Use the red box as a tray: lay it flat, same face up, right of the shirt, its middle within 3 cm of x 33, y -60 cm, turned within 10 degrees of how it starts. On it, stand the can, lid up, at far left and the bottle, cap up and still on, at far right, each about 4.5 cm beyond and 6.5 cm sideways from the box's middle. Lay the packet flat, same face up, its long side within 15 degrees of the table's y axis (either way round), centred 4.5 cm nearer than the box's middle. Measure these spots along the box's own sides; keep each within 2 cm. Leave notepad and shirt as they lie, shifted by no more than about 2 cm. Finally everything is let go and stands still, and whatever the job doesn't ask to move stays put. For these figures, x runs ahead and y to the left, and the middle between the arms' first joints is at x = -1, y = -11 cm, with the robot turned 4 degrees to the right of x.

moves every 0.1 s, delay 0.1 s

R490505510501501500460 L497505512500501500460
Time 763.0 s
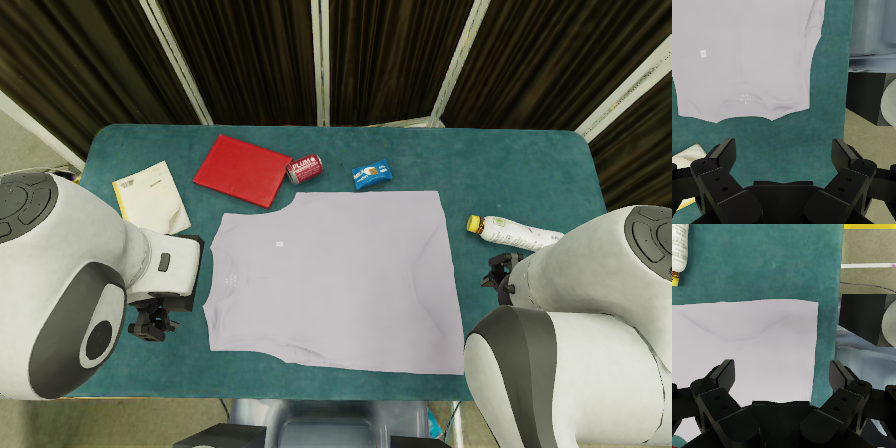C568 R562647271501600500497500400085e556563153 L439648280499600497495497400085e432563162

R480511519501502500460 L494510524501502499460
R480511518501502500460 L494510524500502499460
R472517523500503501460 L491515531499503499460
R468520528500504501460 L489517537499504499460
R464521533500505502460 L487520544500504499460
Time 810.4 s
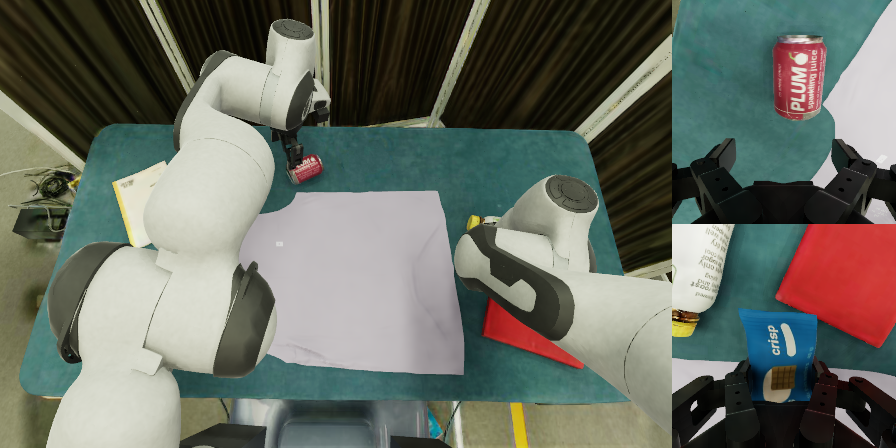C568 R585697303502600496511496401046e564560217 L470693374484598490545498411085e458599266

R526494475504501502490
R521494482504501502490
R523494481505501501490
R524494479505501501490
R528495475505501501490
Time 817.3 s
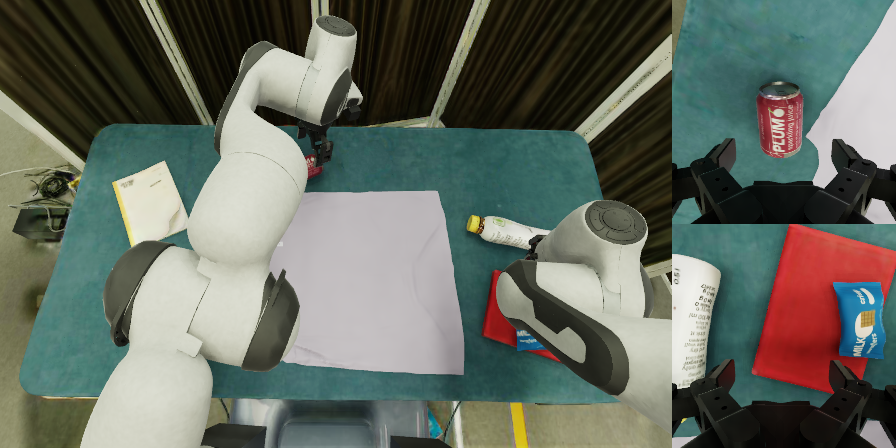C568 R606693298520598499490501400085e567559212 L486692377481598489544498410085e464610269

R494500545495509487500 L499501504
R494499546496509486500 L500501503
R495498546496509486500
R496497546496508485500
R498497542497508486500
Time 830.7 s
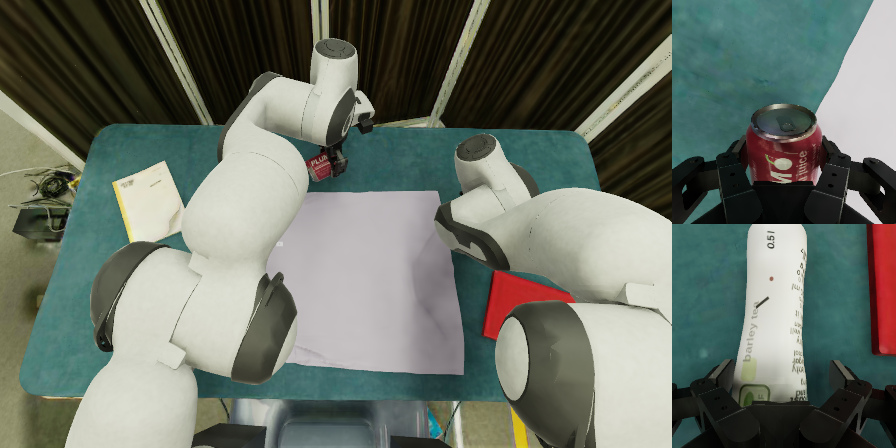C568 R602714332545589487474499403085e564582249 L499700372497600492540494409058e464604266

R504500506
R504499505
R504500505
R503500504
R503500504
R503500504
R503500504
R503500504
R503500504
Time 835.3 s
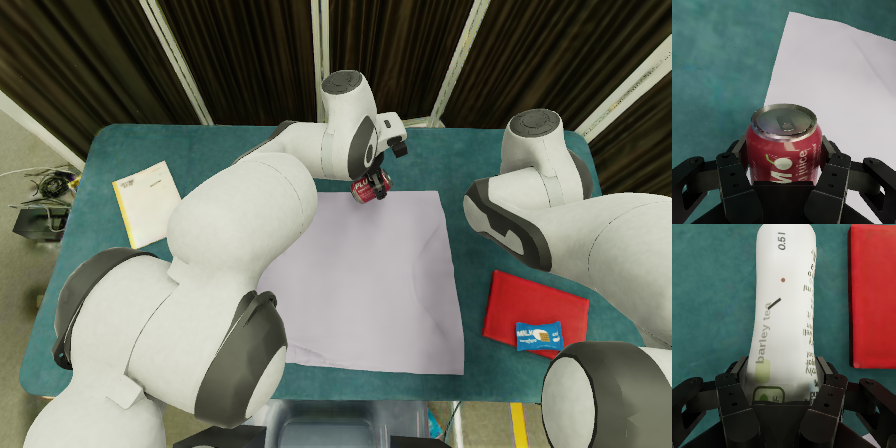C568 R609695330533594490469501405058e567572238 L529698355530595492523485404058e463592259

R502476480509501514490 L525489469502506486490
R501475480510501514490 L527488468503506485490
R501475479511502516490 L532487466503507483490
R500477482510501512490 L523489471503506487490
R502476482510501512490 L524489470503506487490
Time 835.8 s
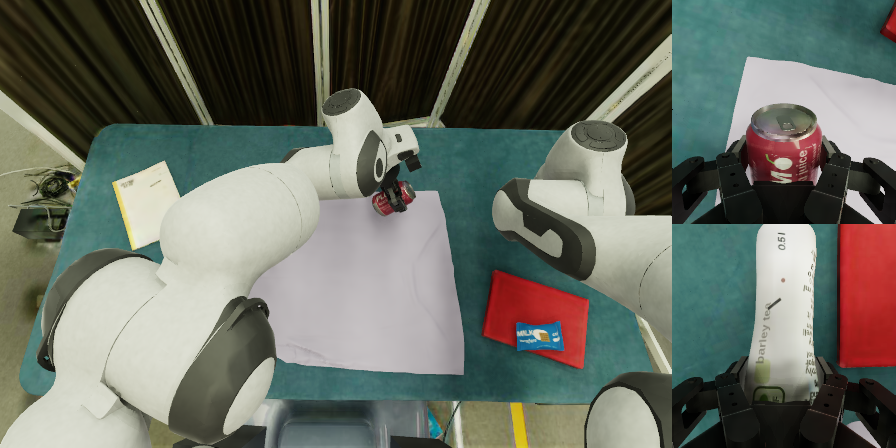C568 R612693324517598496465502406058e571568231 L542696346545589490514482403058e461589258

R501475482511501513490 L526488469503506486490
R501474481512502515490 L531487466504506484490
R501476484511501511490 L523488472503505488490
R504475483511502511490 L523489471503505488490
R503475483511502512490 L525488471504505487490
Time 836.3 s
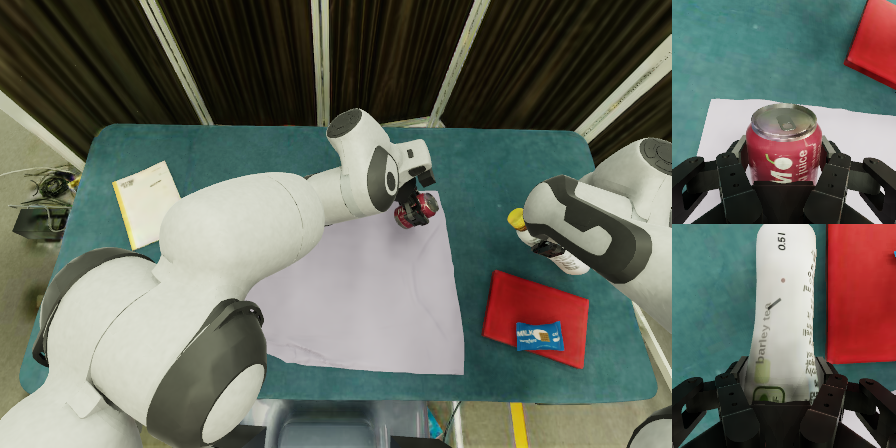C568 R616690319501600503461503408058e574565225 L554695337557581487504481402058e460588258

R504474482512503514490 L531487468504506484490
R502476485510502510490 L523490474504505488490
R503475483510502511490 L524492474504505488490
R502474482510502512490 L527493474504505486490
R502473480511502514490 L533493471503505484490
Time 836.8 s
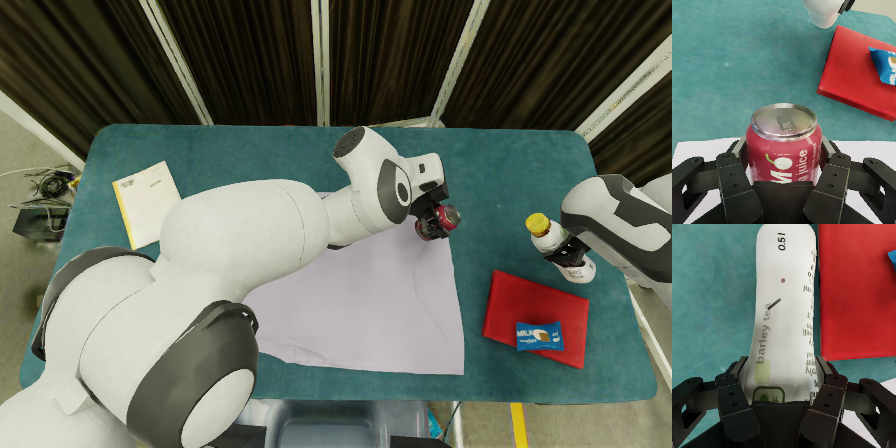C568 R620687314488598512457506410058e576563220 L565691328568572484495483402058e459588258

R501475483509502511490 L525496477503504487490
R502474482510502511490 L527497477503504487490
R502474482510503512490 L530495476504504486490
R503473481511503514490 L535493473504505484490
R502475483509502511490 L528494478503504488490
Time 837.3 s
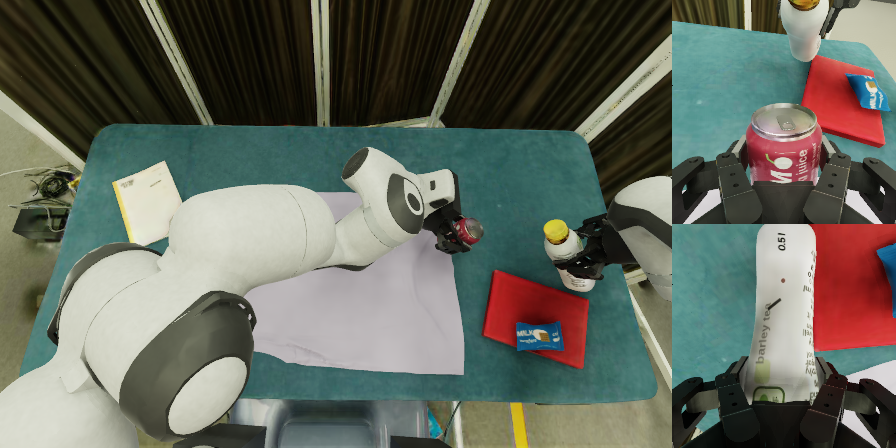C568 R623684308471593522452506412058e578562216 L577690318578559480486486402058e458591261

R504474483510503511490 L529493478503504487490
R505473483511503512490 L532492479503504486490
R505472483512504514490 L538489477504504483490
R504474486510503511490 L530491482503503486490
R506473486510504511490 L532492481503503486490
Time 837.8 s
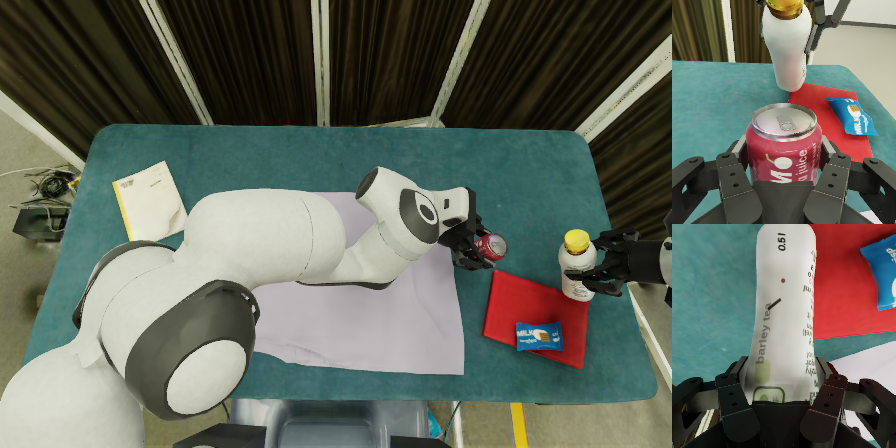C568 R626681302459586530448505415058e580562214 L589688309584548475477490403058e459597264

R507472487511504512490 L534492480503503485490
R507470487512504514490 L538491478503504483490
R512468483514505517490 L541498476503504482490
R516467481515506519490 L541506476503504482490
R515472486513505515490 L532507483502502486490
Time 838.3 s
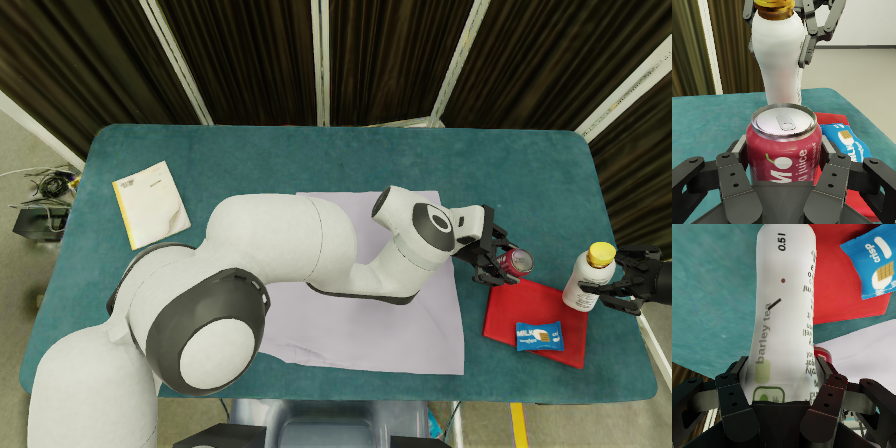C568 R629676294446574539443502418058e583562211 L601688300589534470469496405058e461605268

R517475486514505516490 L526512488501501489490
R516477489514505517490 L520512493501501491490
R512479494512504515490 L516506496501500492490
R513487495511504513490 L512498497501500493490
R511492497510503511490 L509492497501500494490
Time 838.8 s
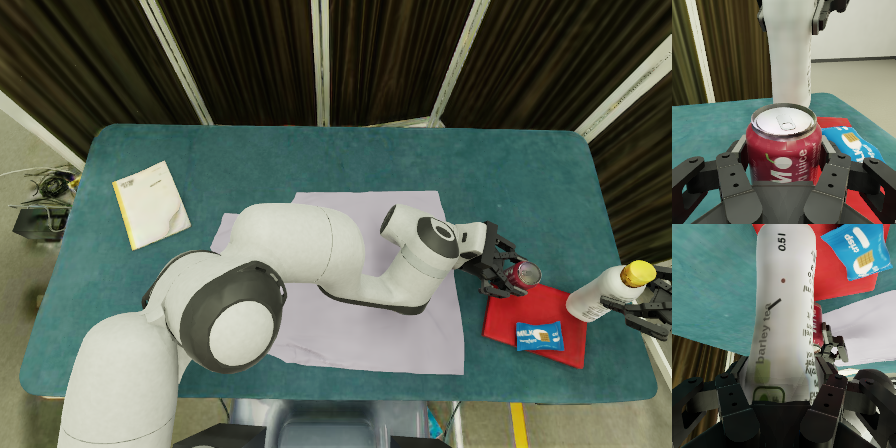C568 R633673287437560549439500421058e589563210 L606696297591528468468498405058e464615270

R509495499510503510490 L508488496502500495490
R508494501508502508490 L507487496502500496490
R507494503507502506490 L506488495501500496490
R506493504507502504490 L506489494501500496490
R505492505507502503490 L505490494501500497490
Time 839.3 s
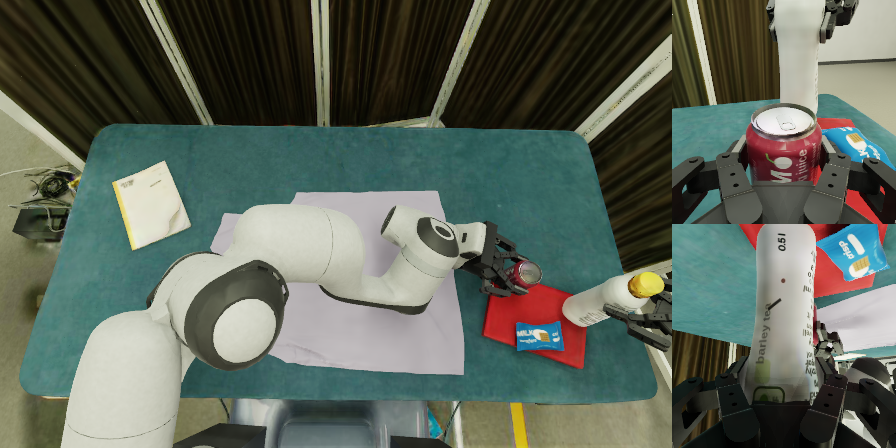C568 R636676284433552553437498422058e595567212 L607696298591527469468499405058e464617271

R504492505507502503490 L505490494501500497490
R504493504506502503490 L505490494501500497490
R504491504506502503490 L505490494501500497490
R504488504506502503490 L505490494501500497490
R504486505506502502490 L504491495501500497490
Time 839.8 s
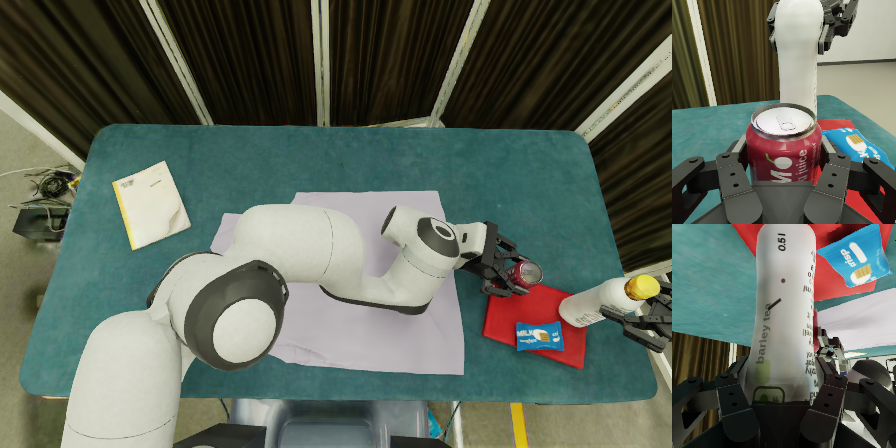C568 R636679284432550553437497422058e597568213 L607695297591526469468499405058e464617271

R504484505506502502490 L502494496
R503483505506502501490 L500498498
R503483505506502501490 L498500499
R503483505506502502490 L498501499
R503483505506502502490 L498501499
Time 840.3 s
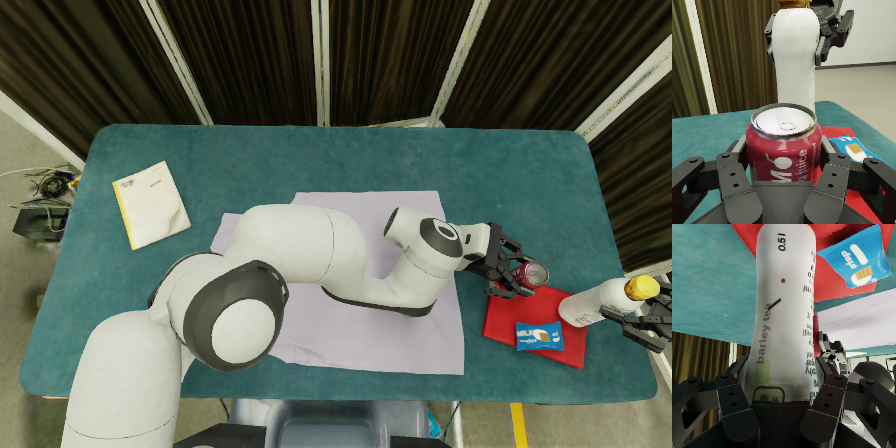C568 R636679284432550554437498422058e597569213 L609693297592525469468501405058e464616270

R503484505506502502490 L498501499
R503484505505502501490 L498501499
R503484505505502501490 L498501499
R503484505505502501490 L498501499
R503484504505502501490 L498500499
R502484504505502501490 L498500499
R502486503505501501490 L498499500
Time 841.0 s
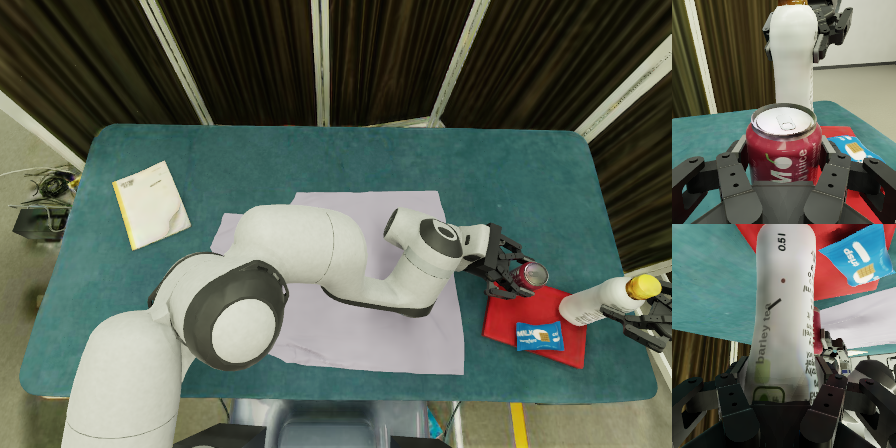C568 R636679285432549555437498423058e597569213 L608694296592525469468501405058e464617271

R501489502504501501490 L498499500
R500491501 L498499501
R499492501 L498499500
R499493501
R499493501
R499497501 L498504500
R499501501 L498508501
R499507501 L499513501
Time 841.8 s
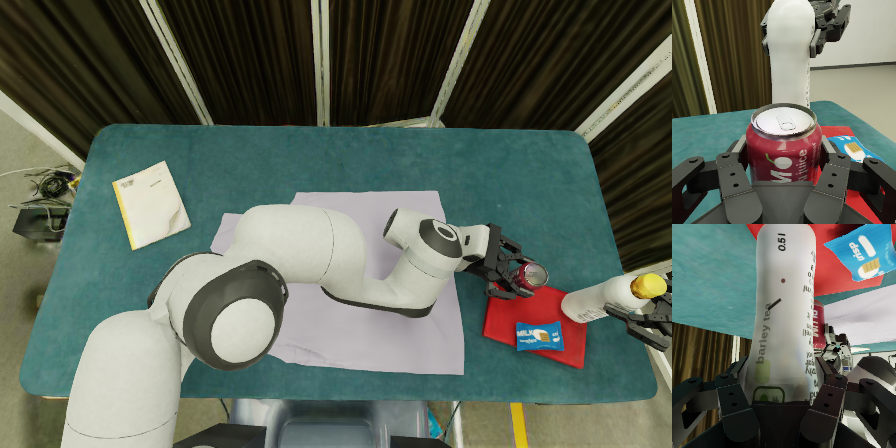C568 R637677285432547556436500423058e598569213 L608694296592524469468501405058e464617271

R499511501 L499516501
R499512501 L500516502
R500512501 L500515503
R501511502 L501513504
R502507502 L501510506
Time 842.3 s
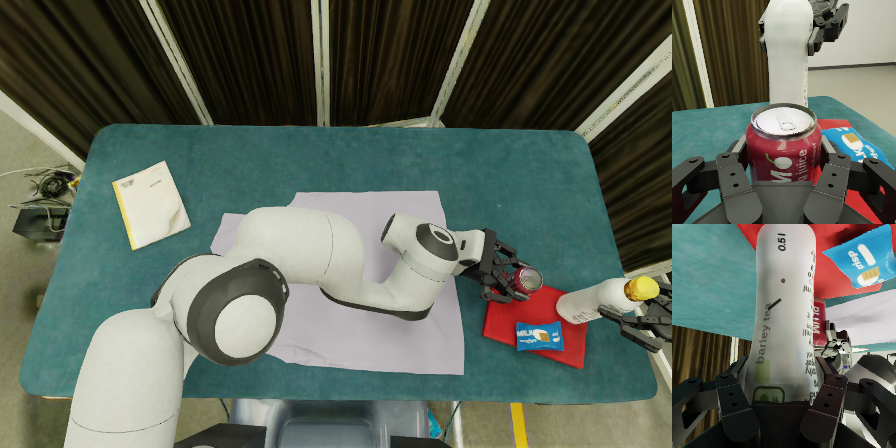C568 R636681285431546556437499423058e599570214 L608698295592524468467500405058e464619271

R503506503 L502509506
R503506503 L502510506
R503506503 L502510506
R503506503 L502510505
R504505503 L502508505
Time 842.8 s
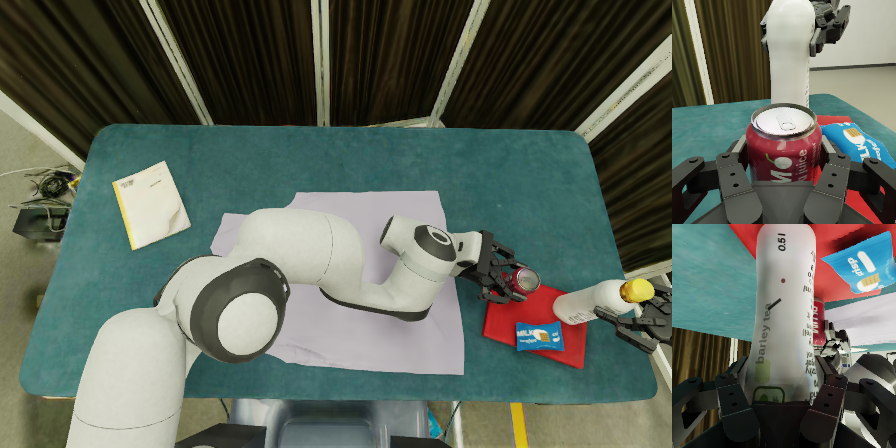C568 R636683285431546556437499422058e600571215 L607700295592524469468500405058e464621272

R504504503 L502507505
R504503503 L502505505
R504503503 L502505504
R503503503 L502505504
R503503503 L502505504
R502503503 L502505504
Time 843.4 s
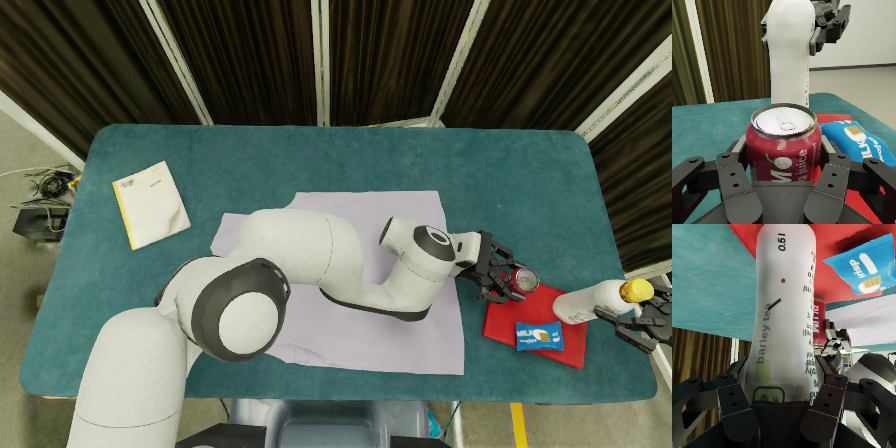C568 R636683285431545557436500423058e601571215 L607701295592523469468500405058e464622272

R502503502 L502505504
R502503502 L502505504
R501503502 L502504502
R501503502 L502504501
R501503502 L501504500
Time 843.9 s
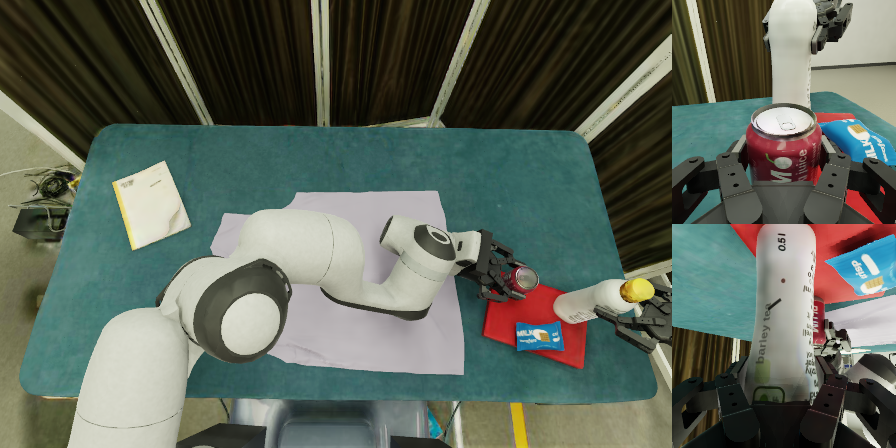C568 R637683285432546557436500423058e601571215 L608701296592524469468501405058e465622272

R501503501 L501503500
R501502501 L501503500
R500501501500500499527 L501499500500501501528
R500499501499500499527 L501494500500501501528
R500499501499500499527 L501494500500501501528
R500500501499500499521 L500495499500501501520
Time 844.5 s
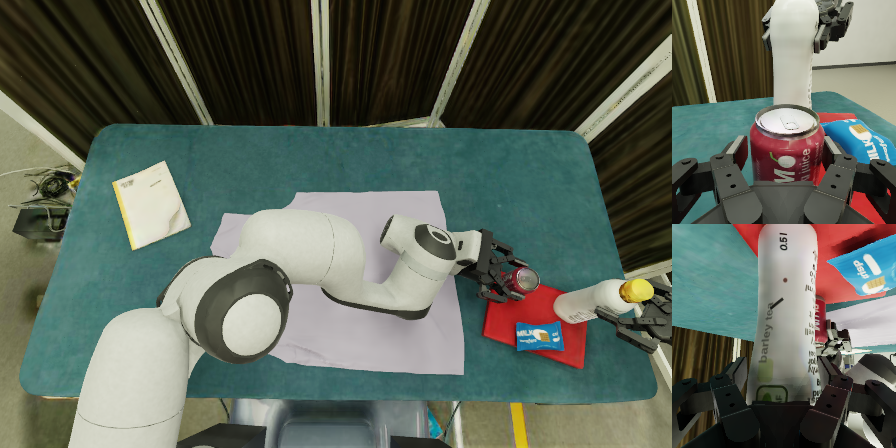C568 R637683285432546557436501423069e601571215 L608701297592524470469501405069e465622272

R504496494499500500512 L492494499500501501512
R508491488 L484491501
R516484480 L473486504
R521477473 L462481506
R517479473497499501500 L464482502
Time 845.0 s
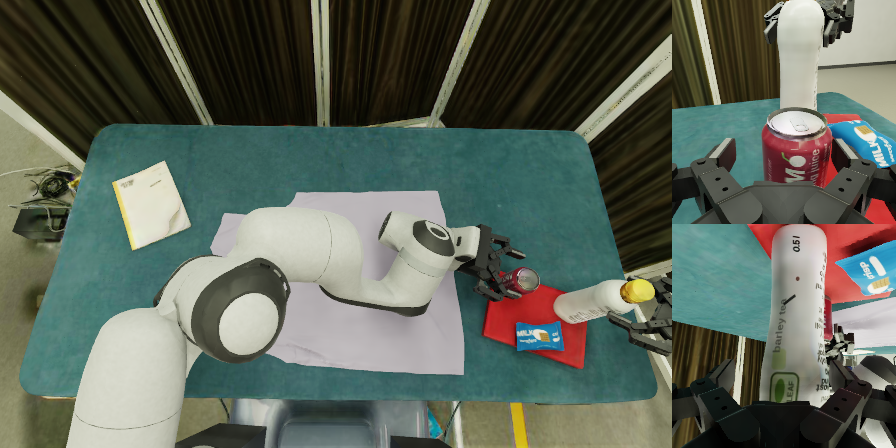C568 R642680285434546559435503424085e601571214 L606699300593524471470502405085e463620272

R519475469496498501500 L460476500499503501500
R520473466496497502500 L458471498498503502500
R516475469495497502500 L461468495498503502500
R512481474495497502500 L464469494498503502500
R506487479495498502500 L469473492498503503500
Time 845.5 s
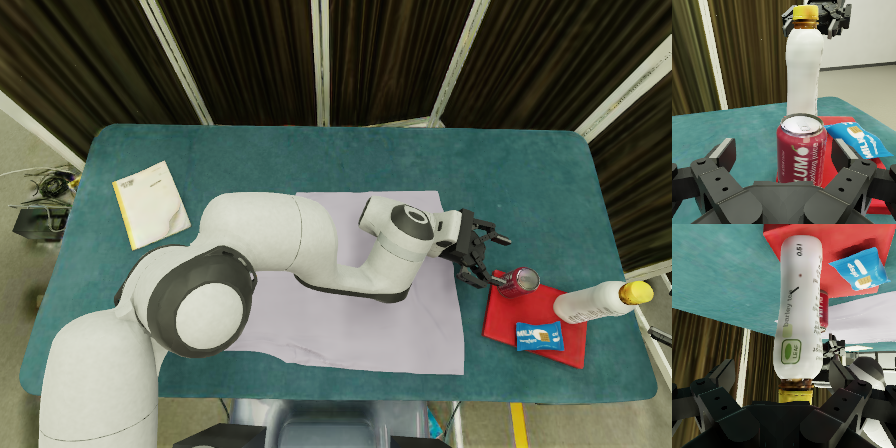C568 R652671276435545561434505425085e603571210 L595691305593523471470504405085e455613273

R501492484494497503500 L474479490497502503500
R497495486494497503500 L478485489497502503500
R495498488494497503500 L481488488496502503500
R494500489495497502500 L483489489496502503500
R493501489495497502500 L484489490496501502500
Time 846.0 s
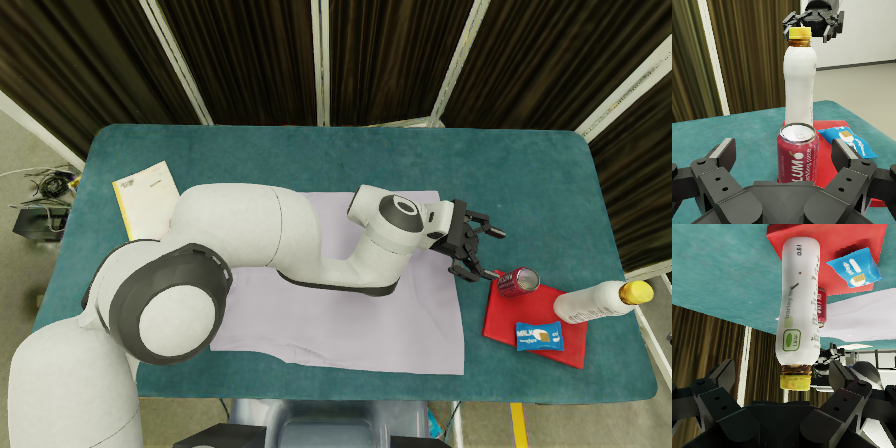C568 R655668274435545561434505425085e603571209 L590684306593524471469505405085e450606272

R493502489495497502500 L485489491496501502500
R493502489495497502500 L484489491496501502500
R493502489495497503500 L485490491496501502500
R493502489495497503500 L486493491496501502500
R493502489495498502500 L488495490496501502500
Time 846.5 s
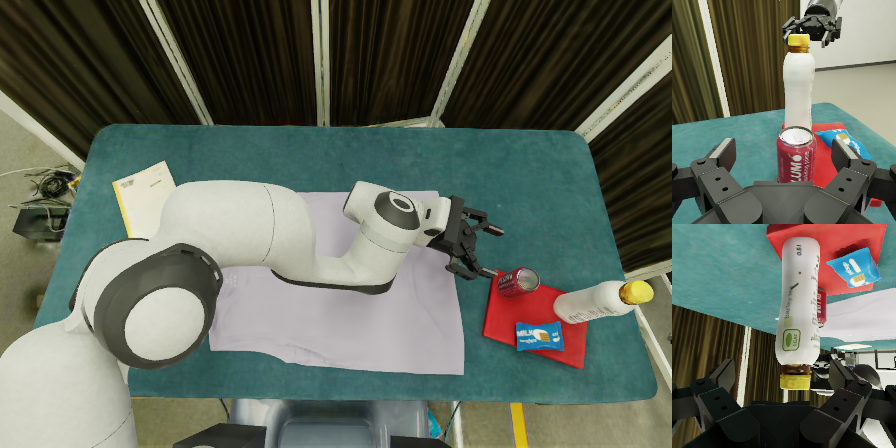C568 R655667274434545561434505425085e603571209 L588681306593524471469505405085e448603271

R493502489495498502500 L490496490496501502500
R493502490495498502500 L491497490496501502500
R493502490495498502500 L491497490496501502500
R493502490495498502500 L491497490496501502500
R493502490495498502500 L491497490496501502500
R493501491495498502500 L491497490496501502500
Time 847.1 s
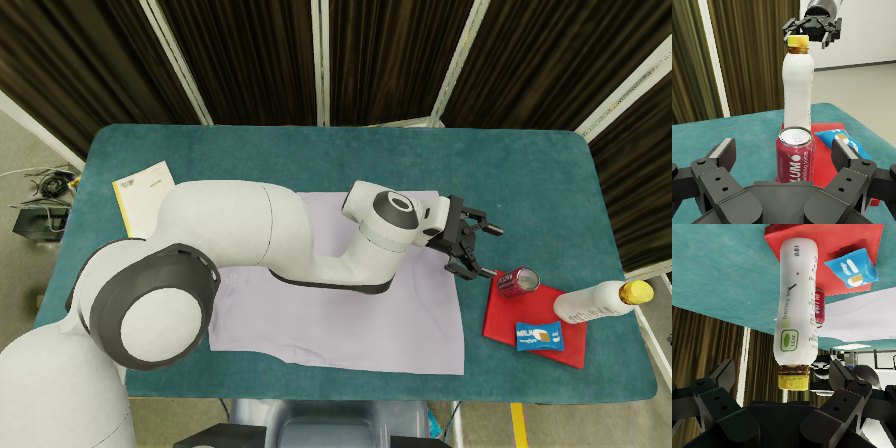C568 R655668273434545560435504424085e603571209 L587681306593524471469505405085e447603271

R495500494497498502500 L491497491496501502500
R496499497 L492497492497501502500
R497499499 L493497495
L495498496
L497499497
